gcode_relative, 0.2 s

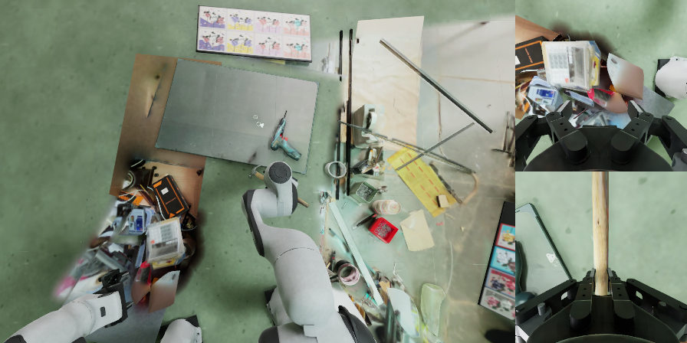R 531 -346 92, 0 1 -100, -65 76 1, 16. L 327 236 311, -2 0 -100, -100 4 2, 85. Camera 468 -257 1044, 14 -4 -99, -30 -95 0

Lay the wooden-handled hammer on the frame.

T1 G91 G1 X0.2 Y0.6 Z0.2 A0.0 B0.0 C0.0 S0.0
